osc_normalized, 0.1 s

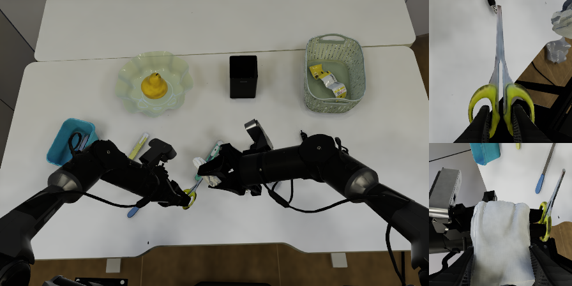R 234 49 223, 0 88 -47, -30 -45 -84, 37. L 209 115 139, -9 -60 -80, -50 -67 56, 16. Camera 8 1 887, 41 6 -91, 4 -100 -5

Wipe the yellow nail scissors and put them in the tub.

[-0.016, 0.042, -0.081, 0.019, 0.044, 0.107, 1.00, 0.000, 0.000, 0.000, 0.000, 0.000, 0.000, 1.00]
